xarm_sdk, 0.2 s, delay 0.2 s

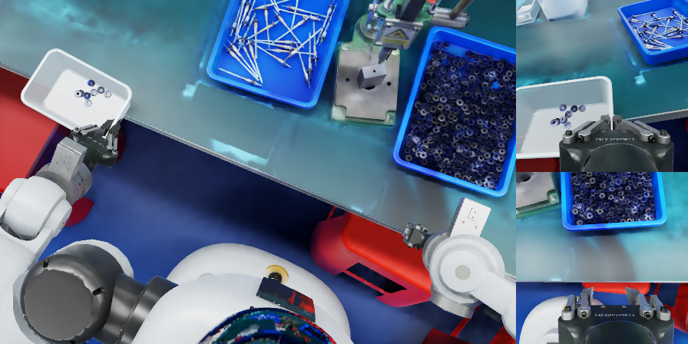R 292 -199 110, 24 1 -97, 3 -100 0, 51. L 258 407 73, 71 5 -70, -8 -99 -14, 3. Camera 92 39 1241, 16 7 -99, 42 -91 0
right.set_servo_cartesian([292.0, -199.4, 110.0, 179.9, -13.9, 2.0])
right.set_gripper_position(425)
left.set_servo_cartesian([257.7, 406.9, 73.4, -168.7, -44.3, -12.3])
left.set_gripper_position(27)

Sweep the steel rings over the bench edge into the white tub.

right.set_servo_cartesian([291.9, -199.3, 109.8, 180.0, -13.9, 2.0])
right.set_gripper_position(426)
left.set_servo_cartesian([371.6, 441.5, 78.9, -166.8, -44.7, -12.8])
left.set_gripper_position(0)
